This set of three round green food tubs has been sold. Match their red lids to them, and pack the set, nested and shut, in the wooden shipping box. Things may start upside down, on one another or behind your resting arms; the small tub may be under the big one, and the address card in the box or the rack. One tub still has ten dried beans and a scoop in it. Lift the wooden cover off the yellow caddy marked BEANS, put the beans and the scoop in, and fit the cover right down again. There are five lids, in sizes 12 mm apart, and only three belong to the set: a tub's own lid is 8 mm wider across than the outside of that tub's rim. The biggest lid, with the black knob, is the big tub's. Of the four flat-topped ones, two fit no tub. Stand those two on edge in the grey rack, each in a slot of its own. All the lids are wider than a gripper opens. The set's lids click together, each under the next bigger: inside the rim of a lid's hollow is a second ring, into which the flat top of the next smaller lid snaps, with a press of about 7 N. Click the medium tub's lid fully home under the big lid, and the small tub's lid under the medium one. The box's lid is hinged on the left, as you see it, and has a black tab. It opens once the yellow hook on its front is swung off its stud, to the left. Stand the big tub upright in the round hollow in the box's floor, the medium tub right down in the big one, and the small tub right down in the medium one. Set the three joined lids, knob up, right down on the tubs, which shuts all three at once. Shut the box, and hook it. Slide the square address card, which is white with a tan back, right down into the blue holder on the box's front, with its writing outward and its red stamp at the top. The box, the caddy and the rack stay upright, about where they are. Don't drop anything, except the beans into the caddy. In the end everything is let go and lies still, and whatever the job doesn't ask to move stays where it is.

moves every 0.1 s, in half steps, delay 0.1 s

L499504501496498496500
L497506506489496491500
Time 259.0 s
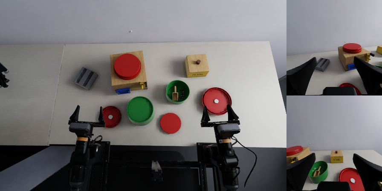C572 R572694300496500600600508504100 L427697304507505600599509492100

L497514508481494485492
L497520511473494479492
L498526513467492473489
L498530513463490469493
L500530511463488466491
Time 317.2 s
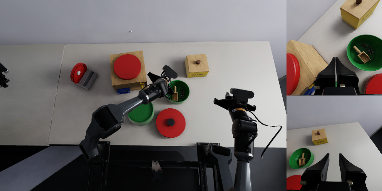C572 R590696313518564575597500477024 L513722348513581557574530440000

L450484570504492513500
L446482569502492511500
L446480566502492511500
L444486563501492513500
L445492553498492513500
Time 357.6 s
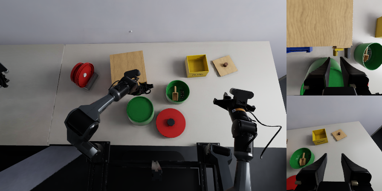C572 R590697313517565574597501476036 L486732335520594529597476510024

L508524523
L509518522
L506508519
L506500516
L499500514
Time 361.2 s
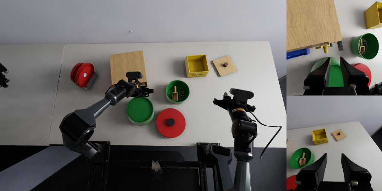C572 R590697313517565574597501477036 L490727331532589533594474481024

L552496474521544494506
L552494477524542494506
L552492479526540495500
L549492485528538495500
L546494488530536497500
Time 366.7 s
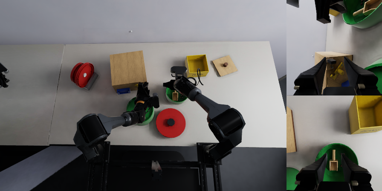C572 R537737343503593538600500493036 L495728338527549583509584447046

L496502517
L493502534499502501500
L493500542
L500500541
L506500524
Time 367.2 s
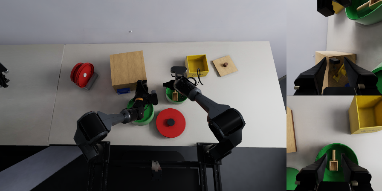C572 R537737343503593538600500493036 L493728343526549583508585448046

L507500510
L507488502497502494500
L506478500500500492500
L504460499502500485500
L504442499505498479500
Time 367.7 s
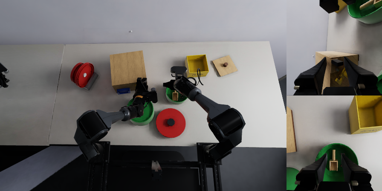C572 R537737343503593538600500493036 L493727345527549583509585447046

L500438500507498475500
L497438500508498473500
L494434503510498472500
L491430505512496472500
L487426507514494471500
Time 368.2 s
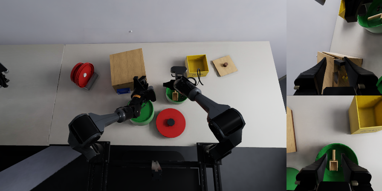C572 R537737343503593538600500493036 L492719344533542585523584450046

L484422509513492469500
L477418508514492468500
L473414506516492467500
L464410506516490467500
L459410505514488465500
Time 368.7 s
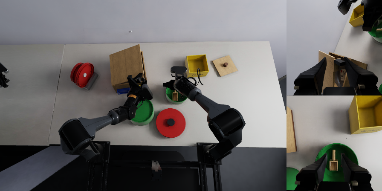C572 R537737343503593538600500493036 L489708344537531588540580455046

L453412505514488465500
L449416504514488462500
L442418502514486462500
L435420500513486461500
L429424500511486462500
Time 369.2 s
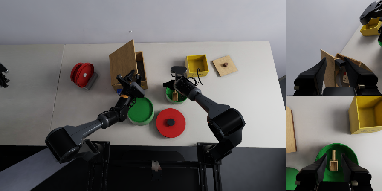C572 R537737343503593538600500493036 L481695343537518591560571462046

L425428498510486461500
L420434495509486459500
L415438494507486458500
L413446491505488458500
L413452488505488458500
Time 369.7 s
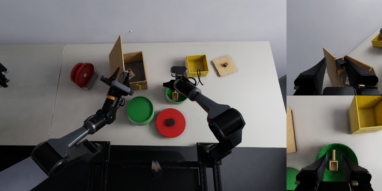C572 R537737343503593538600500493036 L466684342531505595580553471046

L442468491503494470500
L445476491502494473500
L438478489501494472500
L428480487500494467500
L431484487498496469500
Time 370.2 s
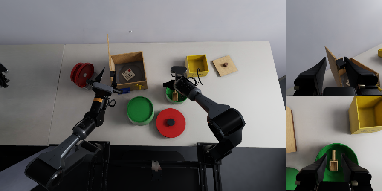C572 R537737343503593538600500493036 L452679341524498597591534478046

L458488490499498479500
L466492490499500482500
L465494492499498484500
L465496492499498484500
L471496492499498487500
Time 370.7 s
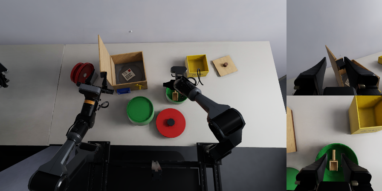C572 R537737343503593538600500493036 L441678339522496598596518479046

L475496493500500489500
L478494493502500490500
L480492494502500490500
L487490495503498494500
L486490494503498494500
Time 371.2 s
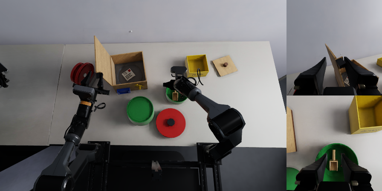C572 R537737343503593538600500493036 L437679339521497598597510479046

L483490494503498494500
L485490495505498493500
L490488495504500496500
L494488497
L497490497
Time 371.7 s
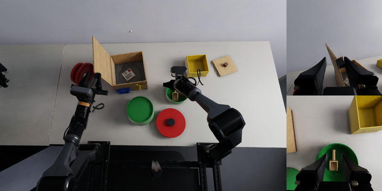C572 R537737343503593538600500493036 L435680338520496598598508480046

L497488497
L497488497
L497490497
L499494499
L497496500
